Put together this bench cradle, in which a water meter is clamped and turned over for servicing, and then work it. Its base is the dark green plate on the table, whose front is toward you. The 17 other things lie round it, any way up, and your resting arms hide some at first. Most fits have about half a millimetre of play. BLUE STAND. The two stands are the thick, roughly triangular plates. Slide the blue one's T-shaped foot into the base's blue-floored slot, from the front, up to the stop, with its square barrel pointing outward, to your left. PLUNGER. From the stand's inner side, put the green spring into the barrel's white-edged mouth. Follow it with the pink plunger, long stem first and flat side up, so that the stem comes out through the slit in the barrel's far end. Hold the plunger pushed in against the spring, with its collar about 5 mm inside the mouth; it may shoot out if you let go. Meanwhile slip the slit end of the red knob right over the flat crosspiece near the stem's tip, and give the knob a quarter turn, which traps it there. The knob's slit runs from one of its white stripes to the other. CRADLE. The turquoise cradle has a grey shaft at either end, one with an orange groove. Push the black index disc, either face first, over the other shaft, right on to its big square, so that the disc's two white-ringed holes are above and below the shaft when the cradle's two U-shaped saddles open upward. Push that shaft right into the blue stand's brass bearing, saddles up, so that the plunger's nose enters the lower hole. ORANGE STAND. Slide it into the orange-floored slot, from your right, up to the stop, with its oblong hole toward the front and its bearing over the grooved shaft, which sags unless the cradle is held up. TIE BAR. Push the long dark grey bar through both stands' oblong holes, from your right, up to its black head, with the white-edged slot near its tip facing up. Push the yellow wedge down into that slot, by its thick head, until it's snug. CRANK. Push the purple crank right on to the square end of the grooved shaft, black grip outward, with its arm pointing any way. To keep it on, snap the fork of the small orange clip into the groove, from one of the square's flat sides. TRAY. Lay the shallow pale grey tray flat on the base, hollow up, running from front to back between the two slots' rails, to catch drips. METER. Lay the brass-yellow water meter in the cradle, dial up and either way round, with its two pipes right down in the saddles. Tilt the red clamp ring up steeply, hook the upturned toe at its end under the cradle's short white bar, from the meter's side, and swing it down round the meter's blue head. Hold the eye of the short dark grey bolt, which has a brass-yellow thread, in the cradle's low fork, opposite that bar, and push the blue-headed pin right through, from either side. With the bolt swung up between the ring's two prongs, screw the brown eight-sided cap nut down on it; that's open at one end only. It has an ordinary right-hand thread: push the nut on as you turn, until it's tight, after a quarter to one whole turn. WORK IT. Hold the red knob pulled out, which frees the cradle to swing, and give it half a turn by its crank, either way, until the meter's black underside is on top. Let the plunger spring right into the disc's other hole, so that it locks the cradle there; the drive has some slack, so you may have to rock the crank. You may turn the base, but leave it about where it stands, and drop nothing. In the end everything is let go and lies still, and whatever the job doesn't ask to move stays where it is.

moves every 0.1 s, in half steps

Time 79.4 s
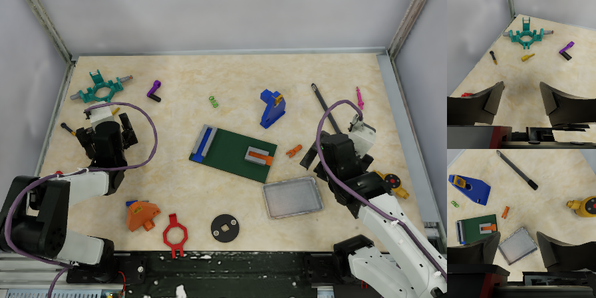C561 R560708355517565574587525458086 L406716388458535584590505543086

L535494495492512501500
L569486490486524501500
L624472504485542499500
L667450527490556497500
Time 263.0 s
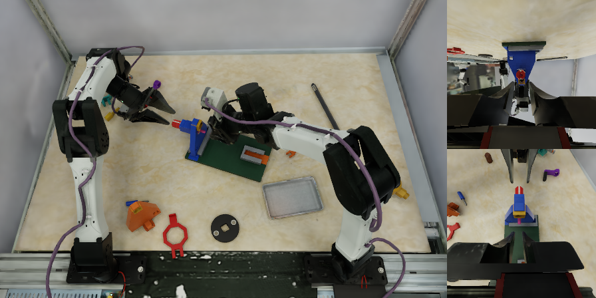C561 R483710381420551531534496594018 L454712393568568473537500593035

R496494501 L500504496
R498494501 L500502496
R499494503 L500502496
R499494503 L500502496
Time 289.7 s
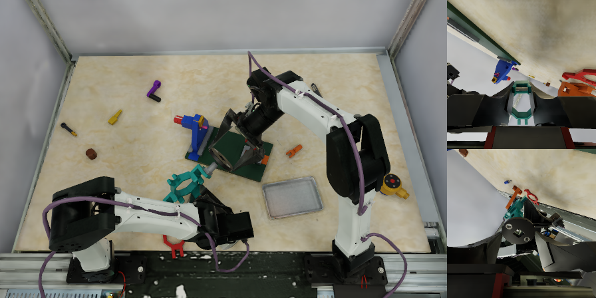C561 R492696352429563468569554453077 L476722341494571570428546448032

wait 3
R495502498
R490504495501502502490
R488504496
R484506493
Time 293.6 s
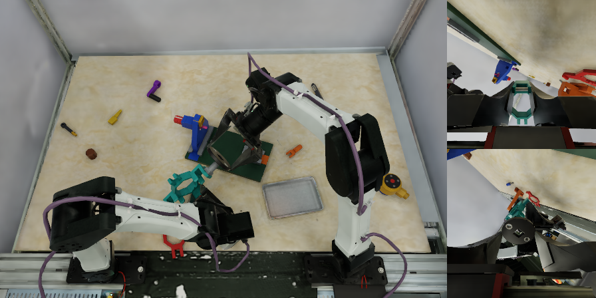C561 R490697354428562469568555452077 L476722341494571570428545448032

R502500495
R502500495
hold
hold
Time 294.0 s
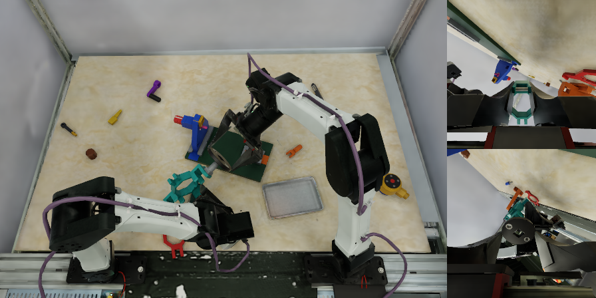C561 R491697353428562469569555452077 L476722341494571570428546448032

hold
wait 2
R496498495499500496490
R494498490
R494498490498500494490
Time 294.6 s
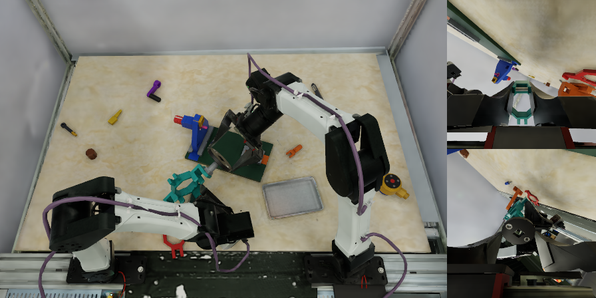C561 R491697353429562468569554452077 L476722341494571570428546448032

R495498493
R495498493
R495496493
R494496496
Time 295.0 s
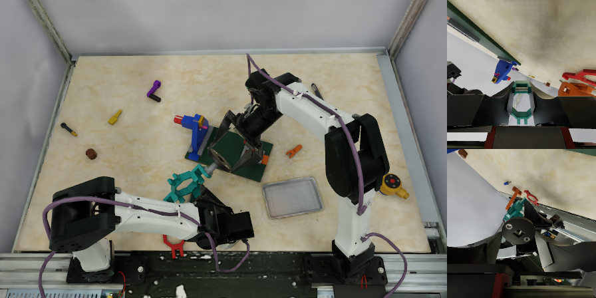C561 R491697352430563468570553452077 L476722341494571570428546448032

R494496496
R497496499
R500494500
R501494502
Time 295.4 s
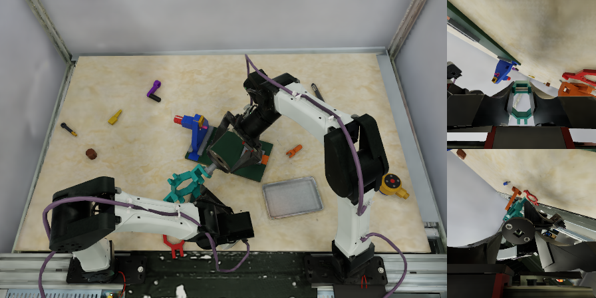C561 R490697352430564468570552451077 L476722341494571570428546448032

R501496502
R500496500
hold
hold
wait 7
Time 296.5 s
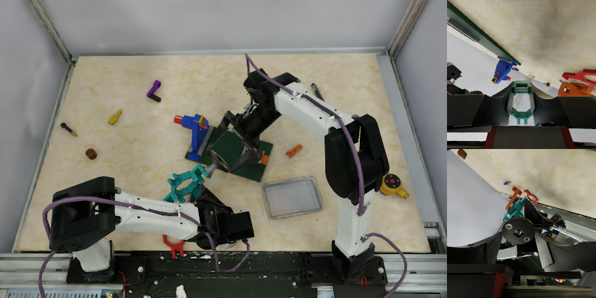C561 R490696352430564468570552452077 L476722341494571570428546448032

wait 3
R497504499
R492506497
R487510494
R484512491
R486512492
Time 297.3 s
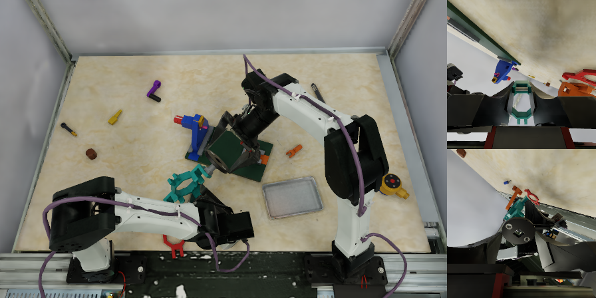C561 R489696351430564468570552452077 L476722341494571570428545448032

R488516492
R487518490
R487516488
R484516487
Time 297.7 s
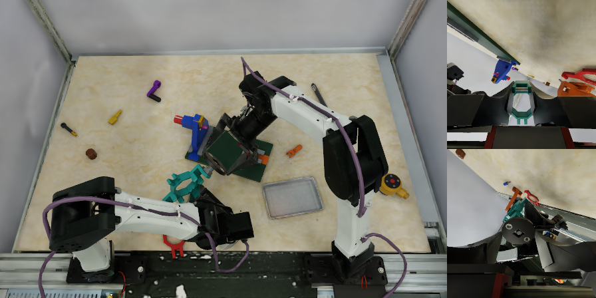C561 R488698350430564468570552452077 L476722341493571570428545448032

R483514485
R487512488
R490512491
R491510493
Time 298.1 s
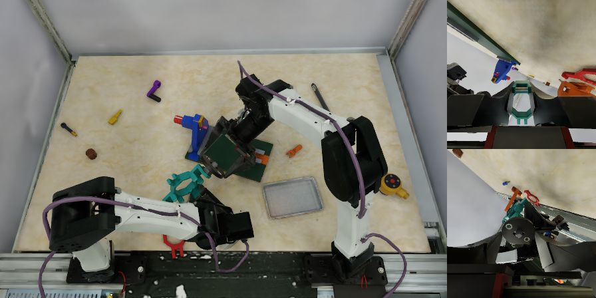C561 R486699349431564468571552452077 L476722341493571570428545448032

R491510493
R488512492
R487514488
R487514484
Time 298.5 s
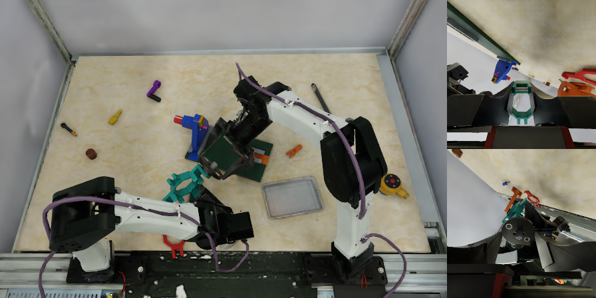C561 R485699348431564468571552452077 L476722341493571570428545448032

R487514484
R492512490
R493508492
R493508492
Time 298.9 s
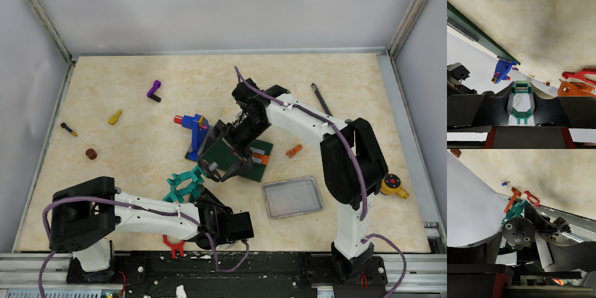C561 R484700347431565468570552452077 L476722341493571570427545448032

R495506493
R495506493
R495506493
R496506495
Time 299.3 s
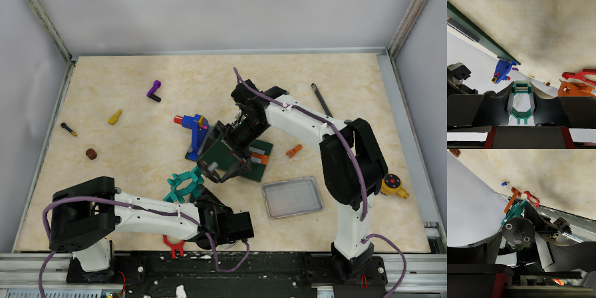C561 R484701347431565468570552452077 L476722341494571570428545448032

R499504496
R499502496
hold
hold
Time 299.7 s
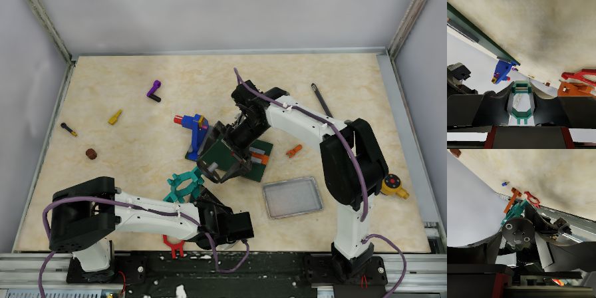C561 R484701347430564469570552452077 L476722341494571570428545448032

R499500498498498501514
R499500498498498501510
R499500498498498501509
hold
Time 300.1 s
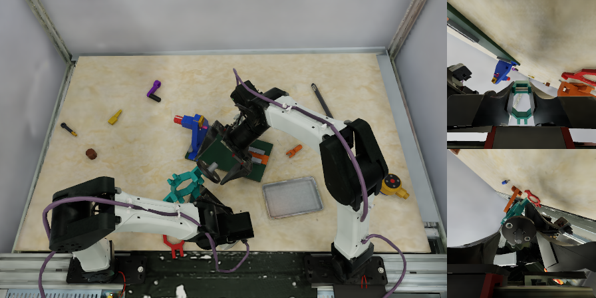C561 R483700346430563468570553452086 L476722341494571570428545448032

R503504503
R503504503
R503504503
R503504503
R503504503
R519492505497498497500
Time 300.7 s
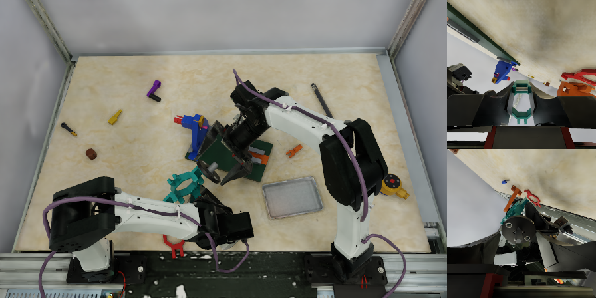C561 R483700346430563467570552452086 L476722341494571570428545448032

R535480508
R537470518
R534466527503502501500
R519474521
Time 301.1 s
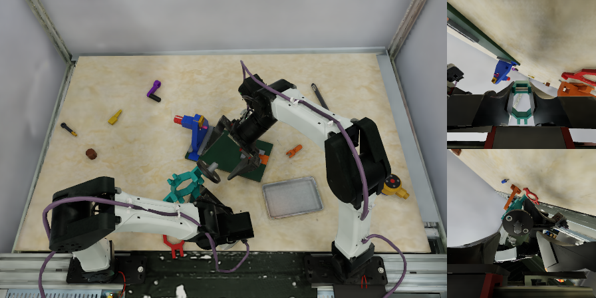C561 R488697348430564468570552451086 L476722341494571570428545448032

R510486509
R503492501
R501492502
R499492503
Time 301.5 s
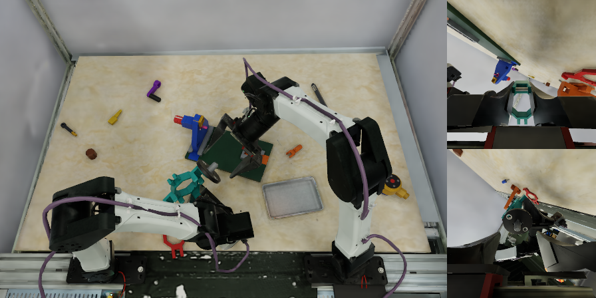C561 R489696349431564467570551451086 L476722341494571570428545448032

R498492505
R498492505
R497494503
hold
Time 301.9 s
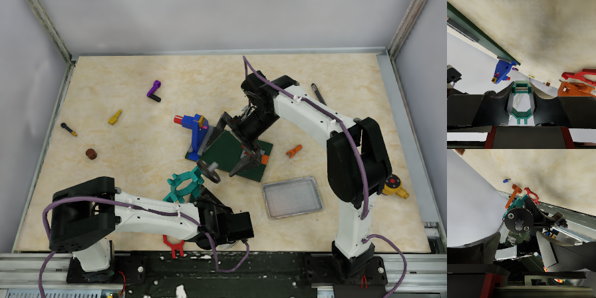C561 R489695349430564468570553452086 L476722341494571570428545448032

hold
hold
R538512515524496495500
R574524531549492488500
R622526549571494479500
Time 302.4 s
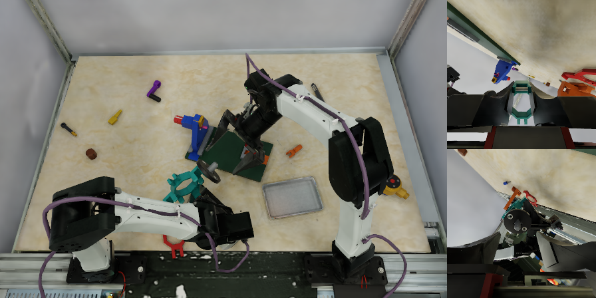C561 R493697352431567473571556458086 L476722341494571570428545448032

R660524558585496469500
R677516558587496460500
R679516559587496453500
R679522557577494444500 L514488514494476474490
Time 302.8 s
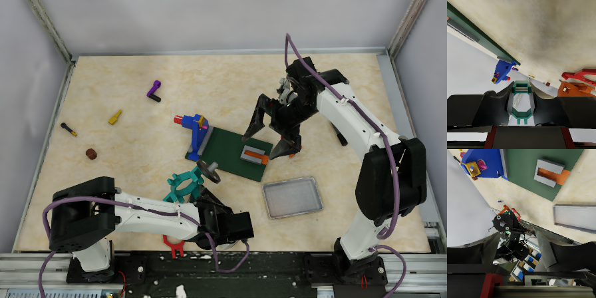C561 R517695361440580503578559479086 L476722341494571570428545448032

R680526555571496440500 L529476525489450449490
R683522558566498434500 L560462550486426420490
R688518554561500429500 L585458566483410400490
R690508553557502424500 L595470573480406394490
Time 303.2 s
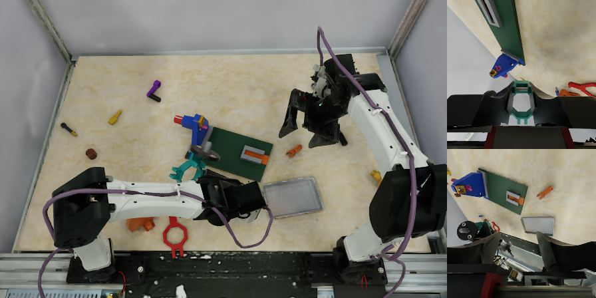C561 R542696367462588528591541493086 L484713350498573568467564430032

R690502553551502422500 L595486573477408395490
R680500544542506426500 L595496575475410396490
R669496538535508429500 L601496579476412394490
R633498528526510445500 L609496587476412389490
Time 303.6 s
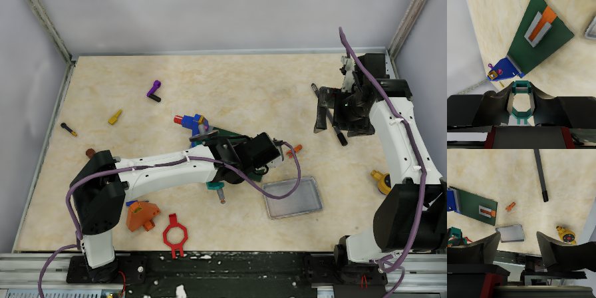C561 R565695372488589544599515496086 L496709364504576564531560427032

R602498519518512459500 L613494593477414386490
R563500514514510471500 L615496603481416383490
R541500512511508479500 L616494612484420382490
R528500511511506483500 L598496610487436395490
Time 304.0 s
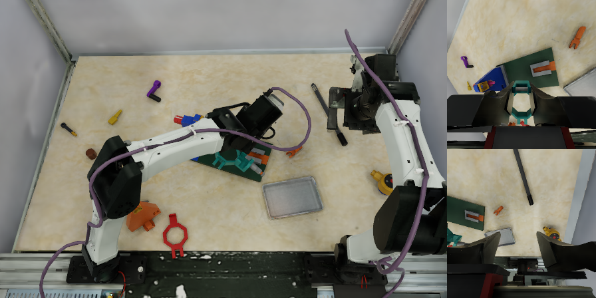C561 R573695373498588547600505495086 L506709380512576564580531448032

R523498510510506487500 L582496608493452410490
R523498508508506488500 L543496584497470437490
R521500509508506488500 L513494561498482456490
R518498508509506490500 L513490538500494468490
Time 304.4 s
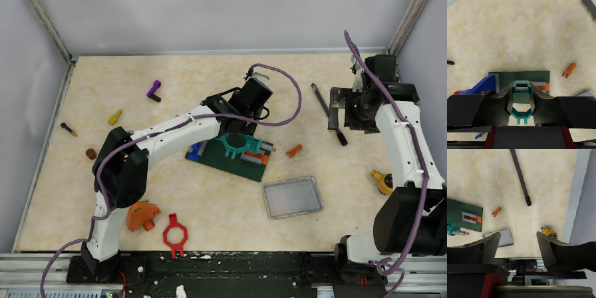C561 R574695373501588548600502494086 L506711391515574565593512465032

R514498508506506493500 L521490520501500474490
R508498505505504496500 L530488510500504477490
R504498505 L531480509502504478490
L531478509502504478490
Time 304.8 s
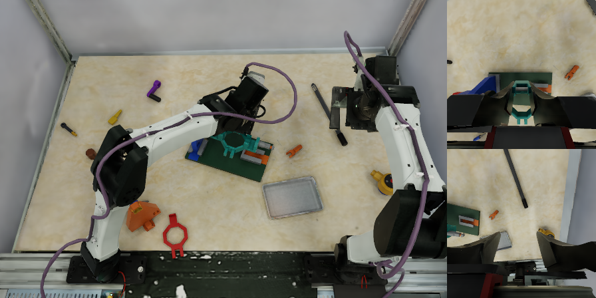C561 R576694374504586551600499493086 L505712392516575565594510466032

L531478509502504478490
L527480509503504480490
R497502497 L522482507502502484490
R497502497 L513484506503502490490
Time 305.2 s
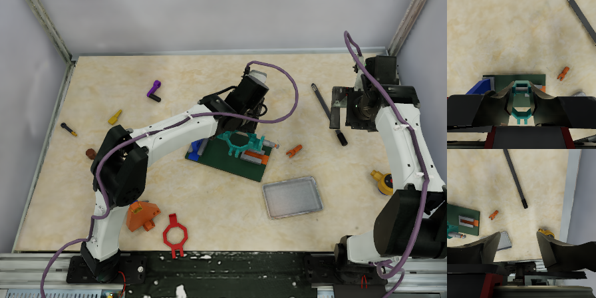C561 R576694374504586551600499493086 L509712392522573564593503464032

R497502497 L504486505
R497502497 L500488504
L497490503
L496492501
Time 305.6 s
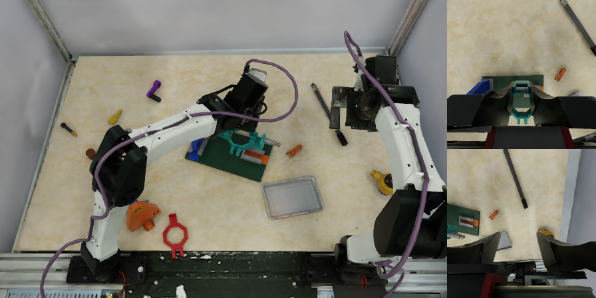C561 R576694374504586551600499493086 L510710393524572565593501464032

L496496501
hold
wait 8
L492504501499498503490
L486504503
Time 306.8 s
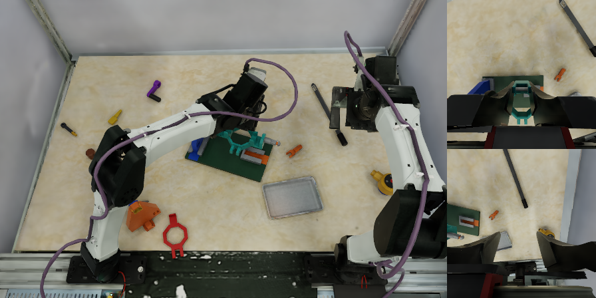C561 R576695374504586551600499492086 L509710393524572565593501464032

L487504501
L484504502496496501490
L481506501
L485504499
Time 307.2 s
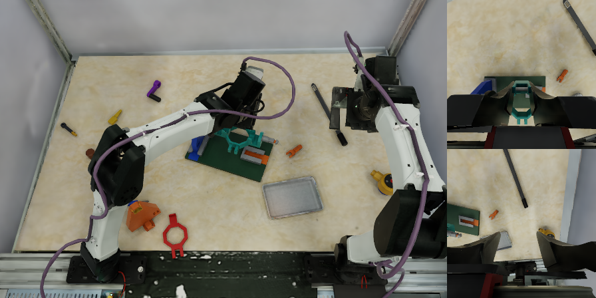C561 R576695374504586550600499492086 L507710394523572565594501466032

L489504498
L493504494
L496504491
L498504490
L498504490
L498504490
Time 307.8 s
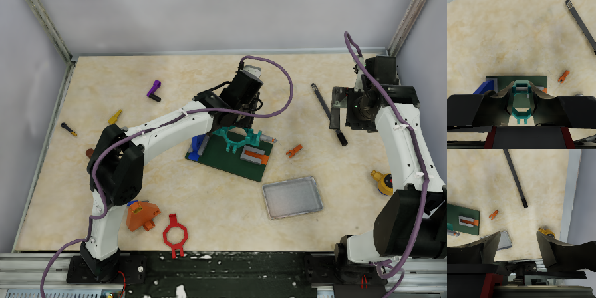C561 R576695374504586550600499492086 L506710395522573565594501467032

L499504492
L500504494
L500504496
L503502497
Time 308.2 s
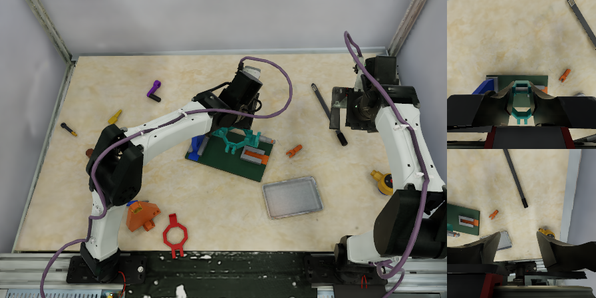C561 R576695374504586550600499492086 L506710394522573564594502467032

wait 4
L500498504
L496498506
L492498507
L490498508
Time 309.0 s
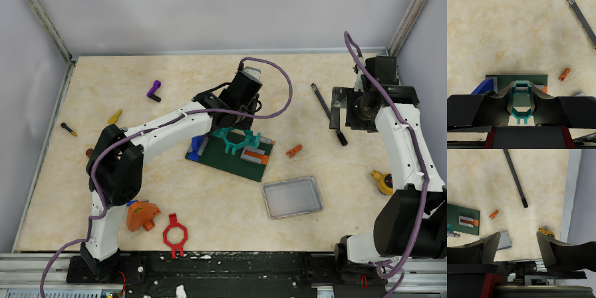C561 R576695374504586550600499492086 L506710394522574564594501466032

L485498510
L481498512
L479500512
L479502512
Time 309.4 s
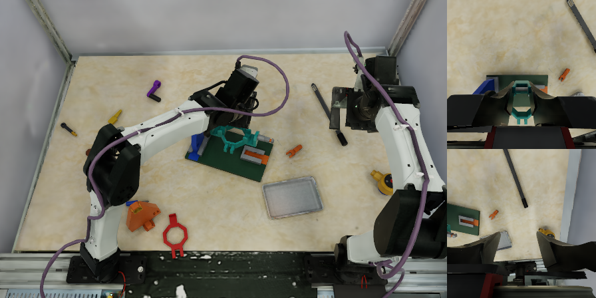C561 R576695374504586550600499492086 L505710394524574564594499466032

L473504513
L468506512502500506490
L470506512502500506490
L479506508
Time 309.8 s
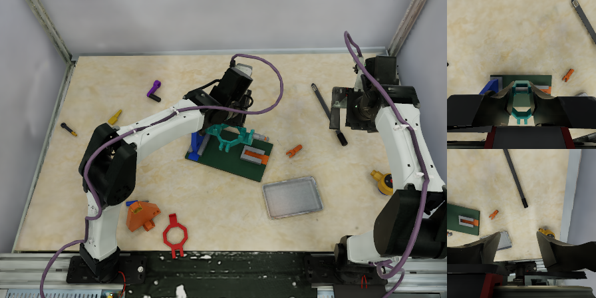C561 R576695374504586550600499492086 L501710396523574564594499467032

L490504506
L493504505
L495504504
L495504504
L495504504
L495502504
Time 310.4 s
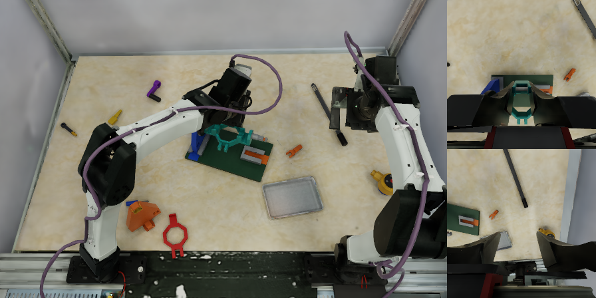C561 R576695374504586550600499492086 L500710396522574564594500466032

L497502503
L498500505
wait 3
R471472496507482506500
R441444491511466513500
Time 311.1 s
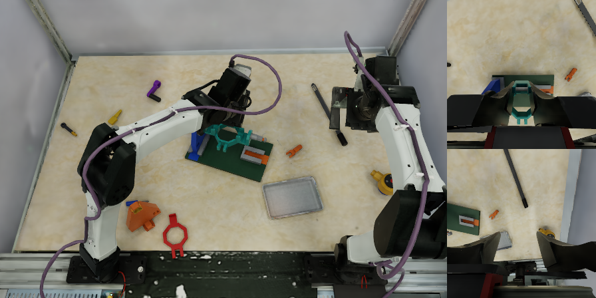C561 R575694374503586551600500494086 L500710396522574564594501466032

R386438493528438521500
R339438500543414528500
R312460498552402534493
R307490493552400534493
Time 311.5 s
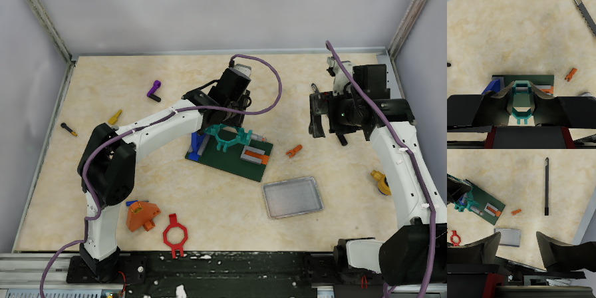C561 R554688370473576559595511530082 L500710396522574564594501466032

R311508487549402532488
R313510487550404534493
R317506481552406535489
R320504473553408537493
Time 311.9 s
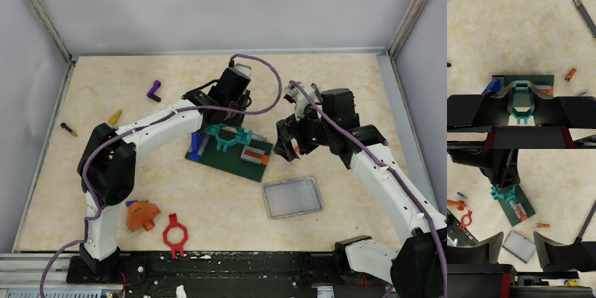C561 R528696363438561549570516569069 L500710396522573564594501466032

R328504466551412538489
R337504460551416538493
R349510460547422538492
R359516456544426537500
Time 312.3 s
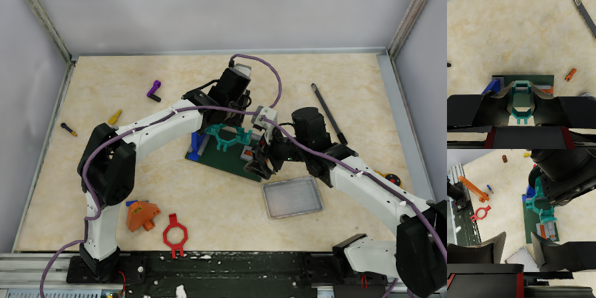C561 R506702355415544528536512593059 L500710396522573564594501466032

R367516455542430537500
R371514454542432537500
R372528451538438537500
R373544448532442533500
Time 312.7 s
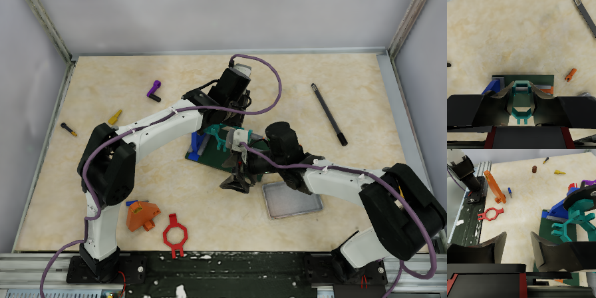C561 R488711346405531504505504600057 L500710396522573564594501466032

R386558450519452523500
R397560456510460513500
R400532468509464512500
R390506482512464515500
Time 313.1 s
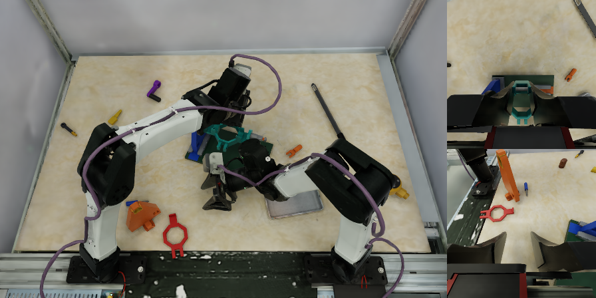C561 R474724338406531485486507599057 L500710396522573564594501466032

R385490486513462516500
R389494479510460513500
R396500474508462510500
R400504470505464509500
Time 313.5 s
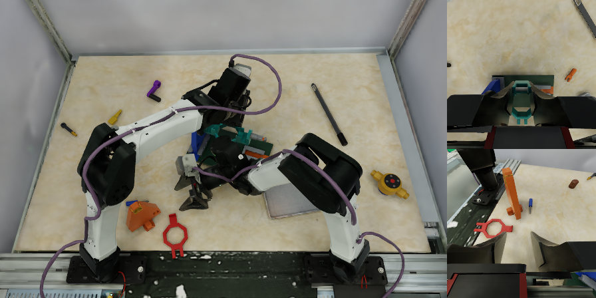C561 R458723336408526471471500596057 L500710396522573564594501466032

R435506476502472506500
R464506484501480504500
R487506490501488502500
R492504495501490502500
